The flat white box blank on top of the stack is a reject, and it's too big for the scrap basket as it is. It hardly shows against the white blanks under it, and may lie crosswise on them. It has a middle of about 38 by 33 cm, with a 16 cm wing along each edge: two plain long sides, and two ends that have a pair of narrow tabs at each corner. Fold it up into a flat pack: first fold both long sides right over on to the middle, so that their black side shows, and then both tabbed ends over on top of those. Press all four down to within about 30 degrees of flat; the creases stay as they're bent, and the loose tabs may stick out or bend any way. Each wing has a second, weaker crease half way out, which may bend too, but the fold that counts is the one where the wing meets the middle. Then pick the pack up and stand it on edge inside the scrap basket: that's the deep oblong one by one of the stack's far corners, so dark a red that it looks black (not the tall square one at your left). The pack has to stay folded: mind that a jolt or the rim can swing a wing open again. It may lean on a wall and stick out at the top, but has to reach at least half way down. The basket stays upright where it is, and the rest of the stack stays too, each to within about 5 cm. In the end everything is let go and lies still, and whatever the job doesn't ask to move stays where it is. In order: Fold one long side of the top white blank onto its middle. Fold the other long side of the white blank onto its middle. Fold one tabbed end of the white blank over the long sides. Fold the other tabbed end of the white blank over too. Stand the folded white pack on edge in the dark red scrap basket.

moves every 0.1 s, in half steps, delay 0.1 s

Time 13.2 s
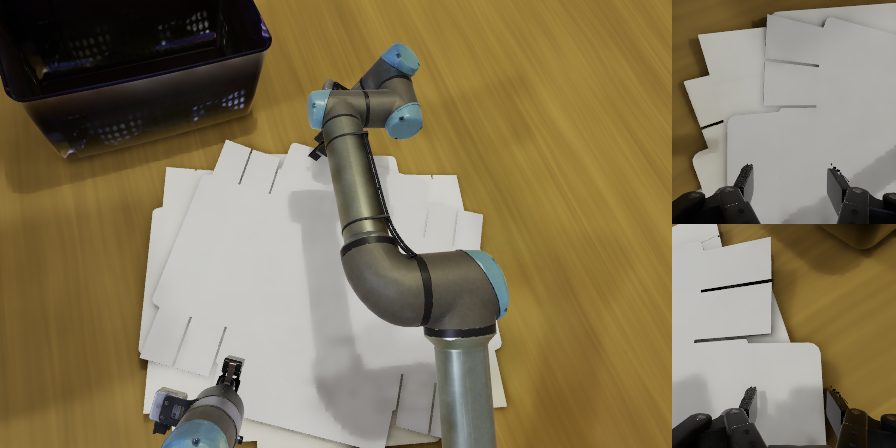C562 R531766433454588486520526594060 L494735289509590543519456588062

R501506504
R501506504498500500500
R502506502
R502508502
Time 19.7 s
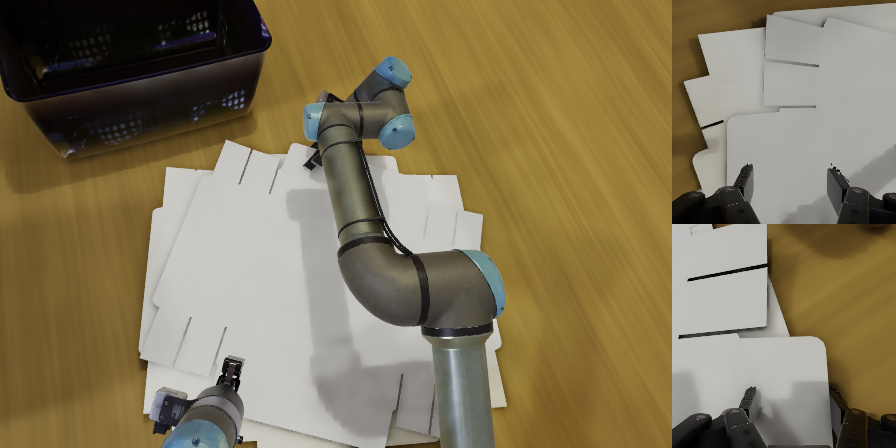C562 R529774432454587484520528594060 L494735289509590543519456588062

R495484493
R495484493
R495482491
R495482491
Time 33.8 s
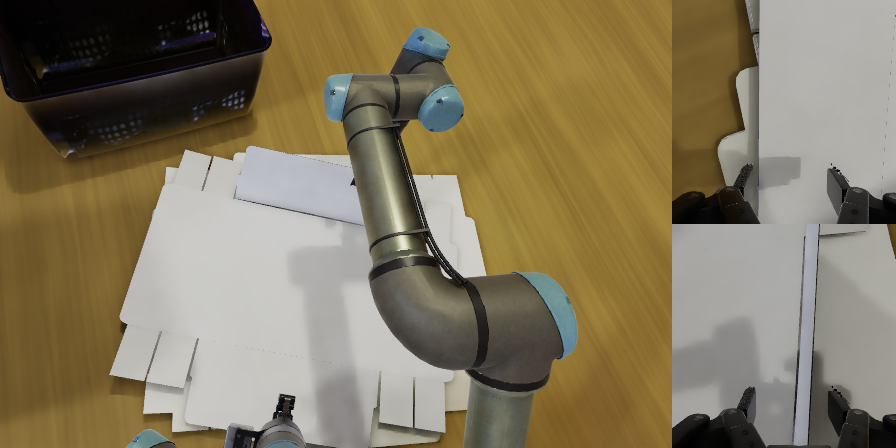C562 R550737399476593470505532595065 L517764277504595531512468594063

R504512489
R502512490
R502510490
R501510492
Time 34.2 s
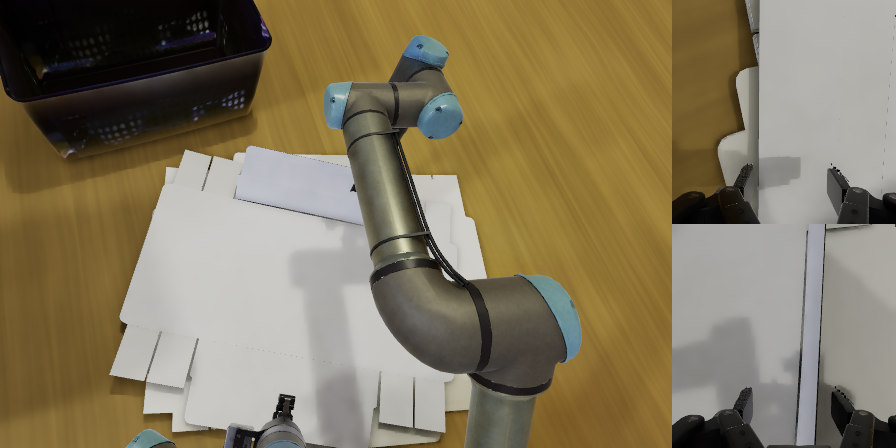C562 R550739397476593470505532595067 L517764277504595531512468594063

R503506496
R501506496
R501506496
R501508494
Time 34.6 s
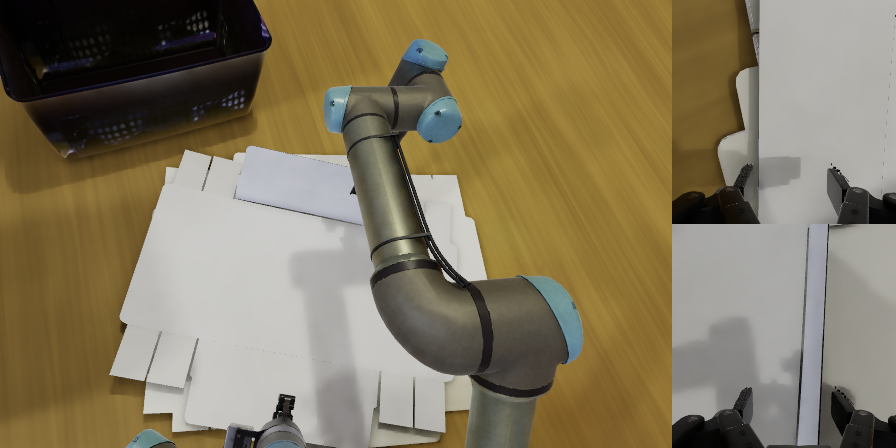C562 R550740396476593470505532595067 L517764277504595531512468594063

R501506494
R499506494
R499504494
R499504496
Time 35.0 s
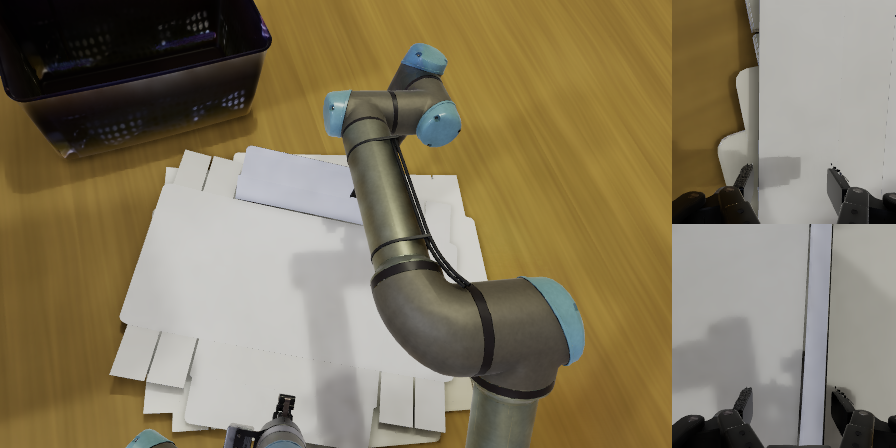C562 R550742395476593470505532595067 L517764277504595531512468594063

R501504496
R501504496
R499504496
R499504496
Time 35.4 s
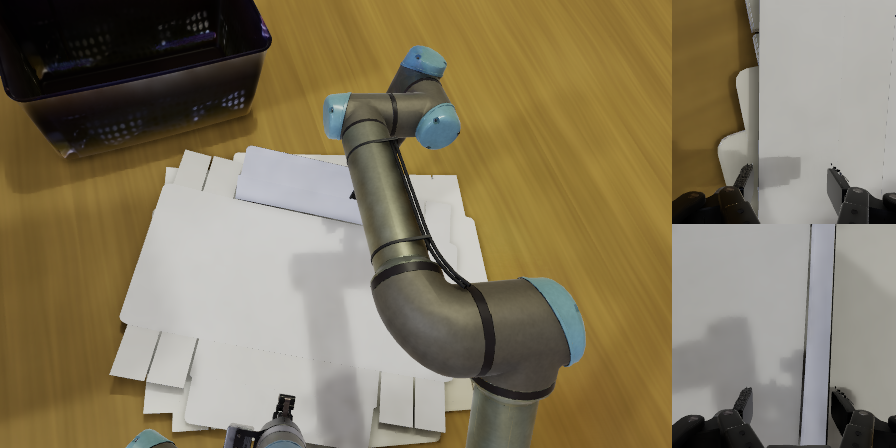C562 R550743395476593470505532595067 L517764277504595531512468594063

R499504496
R501504496
R501504496
R499504496
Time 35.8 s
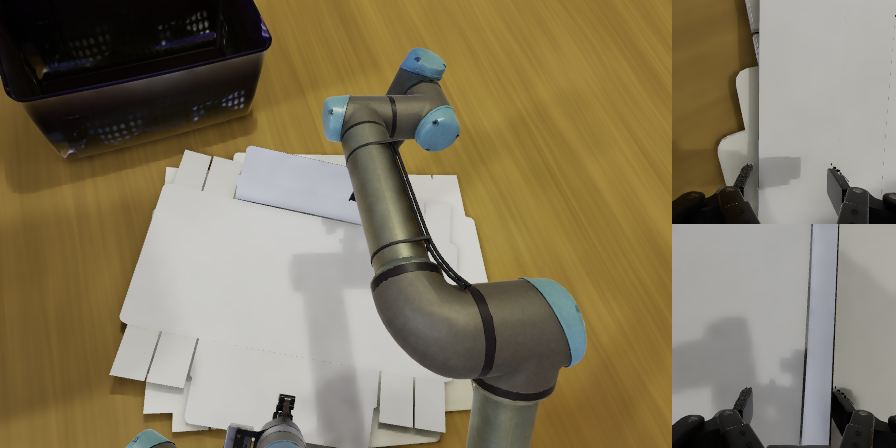C562 R550743394476593470505532595067 L517764277504595531512468594063

R499504496
hold
hold
hold
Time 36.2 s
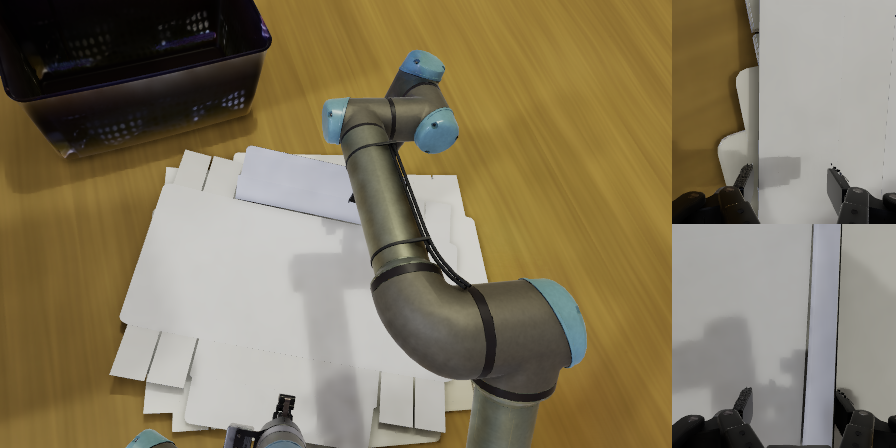C562 R550744394476593470505532595067 L517764277504595531512468594063

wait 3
L500502500
L500504500
L500506500
L500506500
L500506500
L500506500502500500500
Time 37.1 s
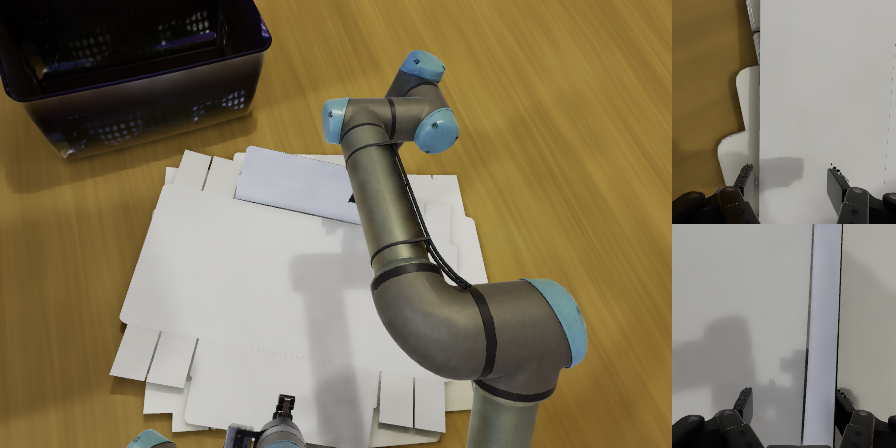C562 R550744394476593470505532595067 L517766277504595531512468594063

L500506500
L500506500
L500504500502500500500
L500504500
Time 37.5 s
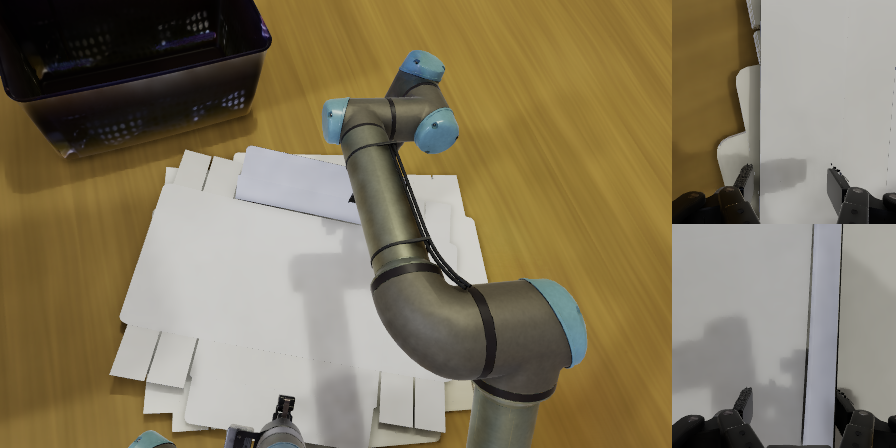C562 R550744394476593470505532595067 L517767277504595532512468594063

L500506500
L500506500
L500506500502500500500
hold
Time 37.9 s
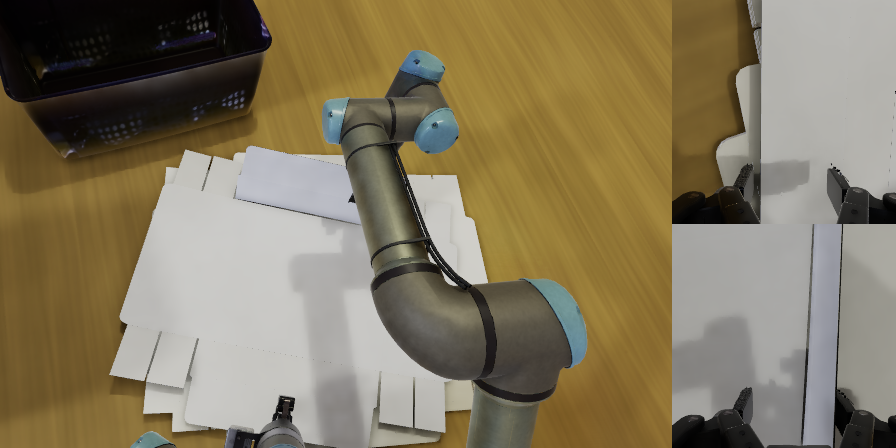C562 R550744394476593470505532595067 L517768277504594533512467593063

L500504500
L500504500
L500506500
L500504500
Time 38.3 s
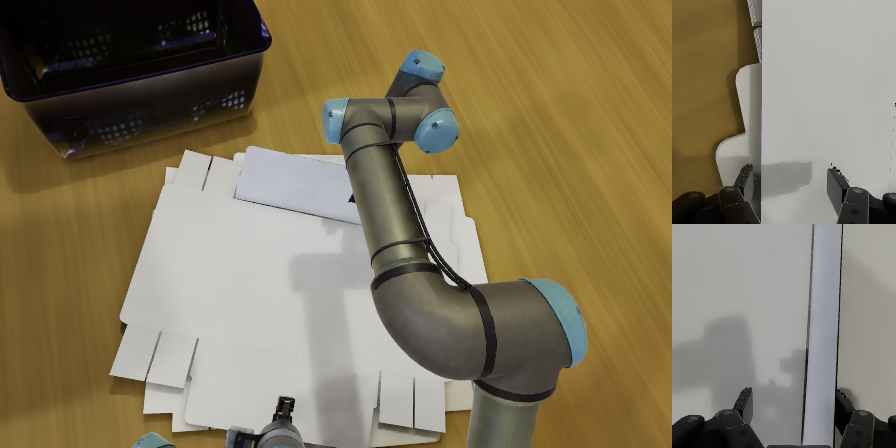C562 R550744394476593470505532595067 L517768277504594533512466593063

L500504500
L500504500
L500504500
L500504500
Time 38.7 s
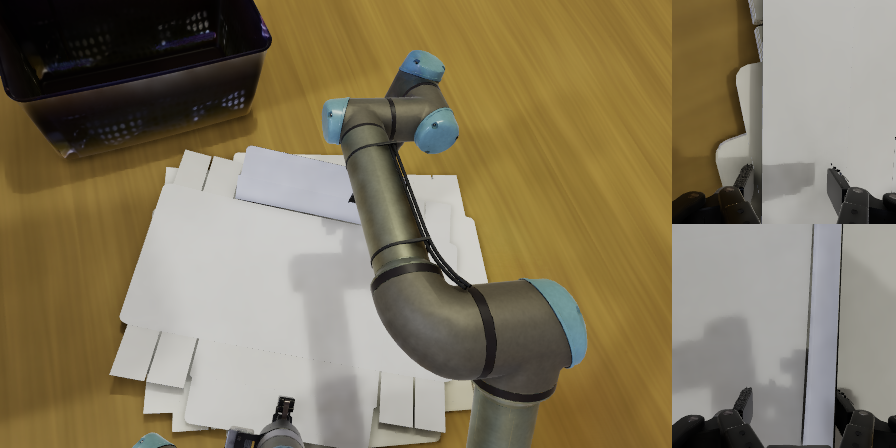C562 R550744394476593470505532595067 L517769277504594533512466593063

L500504500
L500506500
L500504500
L500504500
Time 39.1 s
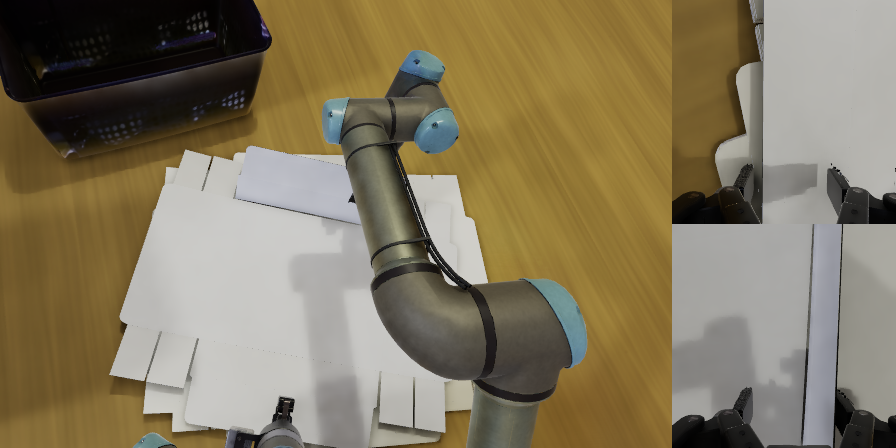C562 R550744394476593470505532595067 L517770277504594533512466593063

L500504500
L500506500
hold
L500504500
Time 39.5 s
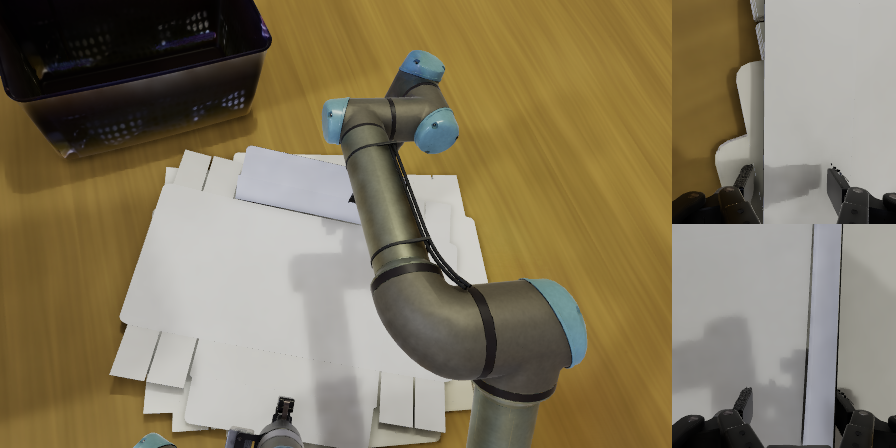C562 R550744394476593470505532595067 L517771277504594534512466593063

L500500500
hold
L498498498
L500496500
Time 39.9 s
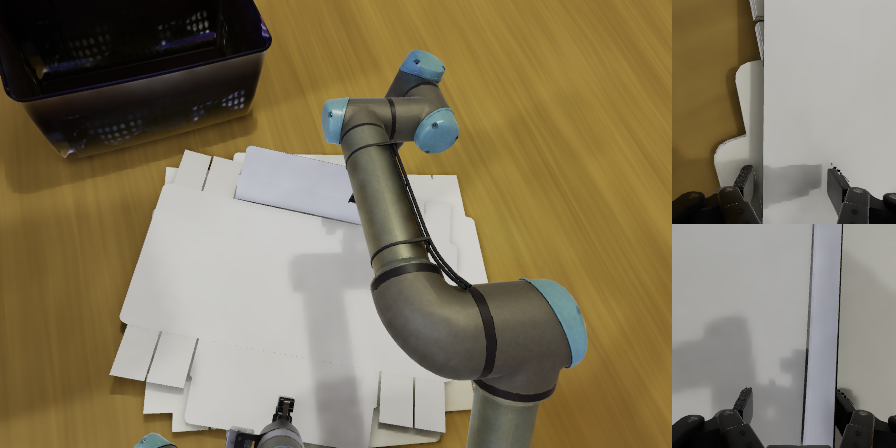C562 R550744394476593470505532595067 L517771278504594534512466593063

L502494500
L502496502
hold
hold
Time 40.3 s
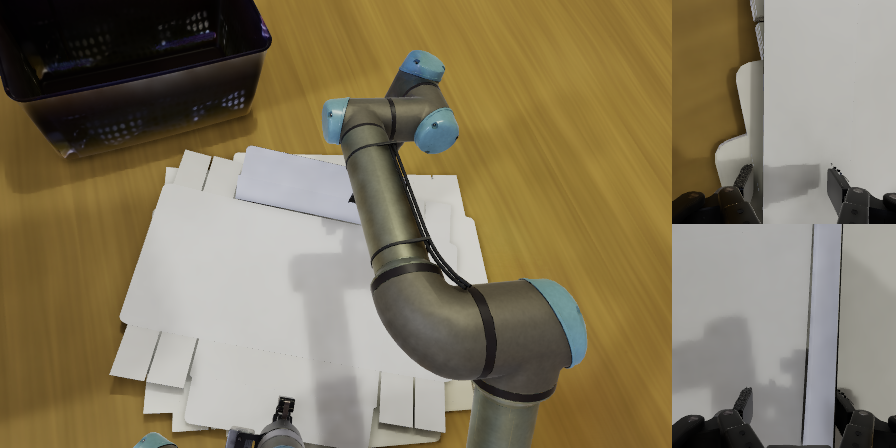C562 R550744394476593470505532595067 L517770278504594533512466593063

hold
L501498506
L500496510
L502496512
L502498511
L502494511
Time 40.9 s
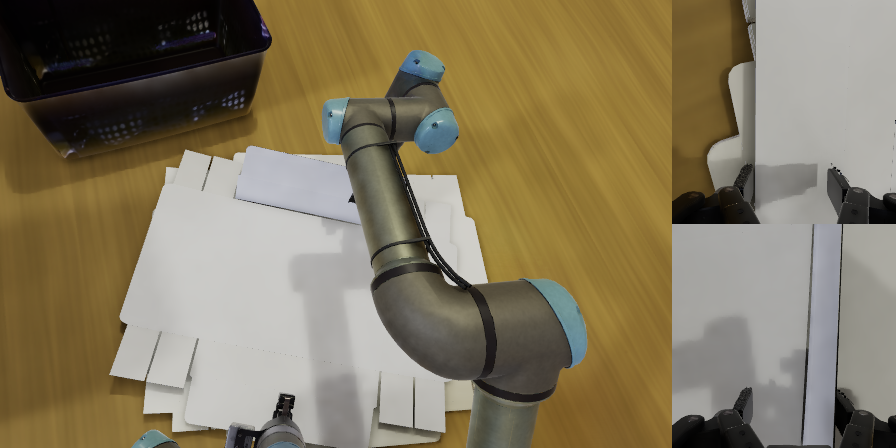C562 R550744394476593470505532595067 L518770279504594534512466593063

L500492510
L500488510
L502486511
L502484511
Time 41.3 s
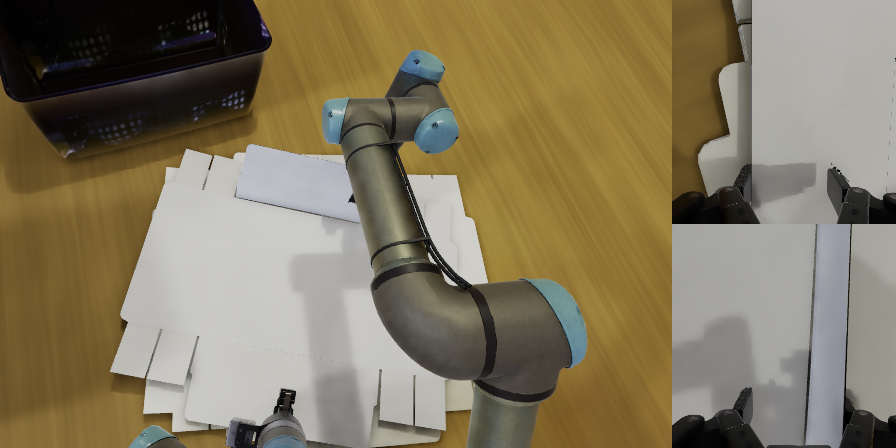C562 R550744394476593470505532595067 L518768281504594533512466593063

L502482511
L502482512
L502480512
L503488509
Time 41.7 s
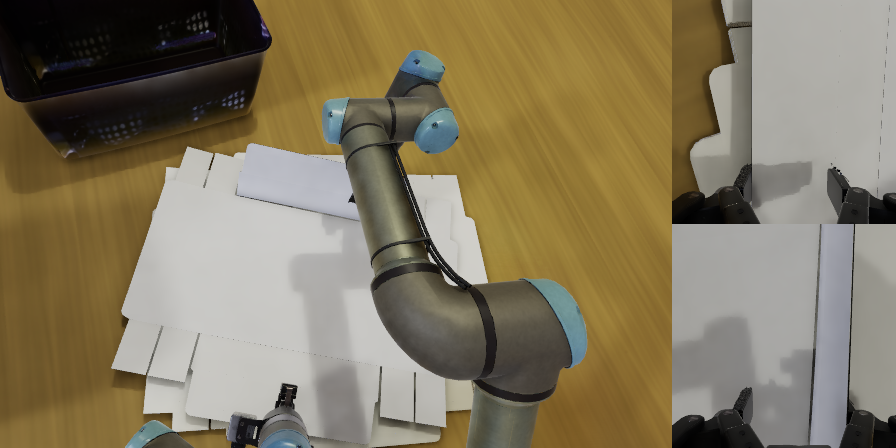C562 R550744394476593470505532595067 L518765283504594533512466593063

L501492504
hold
hold
hold
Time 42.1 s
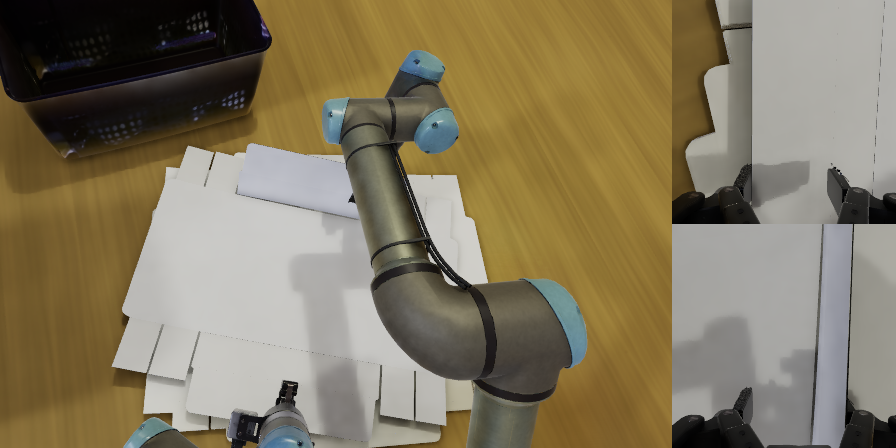C562 R550744394476593470505532595067 L518764284504594534512466593063

hold
L502506502504500499500
L501512504509500497500
L501504508509500497500
L500488510
L501470516504500501500
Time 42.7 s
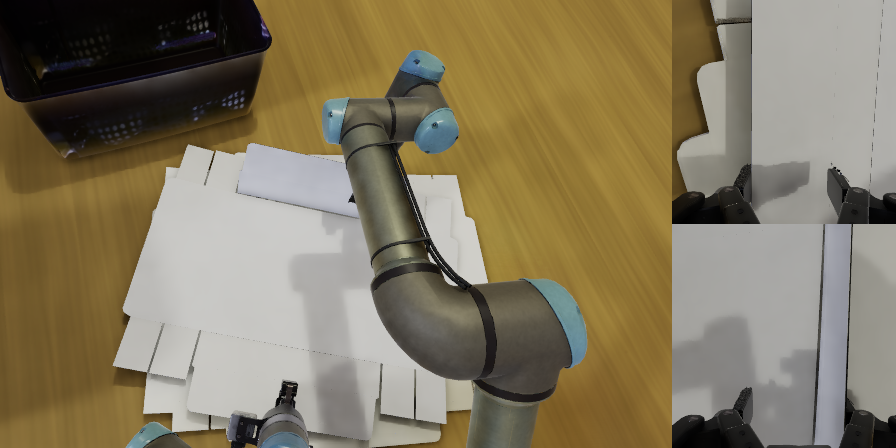C562 R550744394476593470505532595067 L518764285506593537512462592063

L503462521506500501500
L502456527508500499500
L503454529506500499500
L502470523504500499461
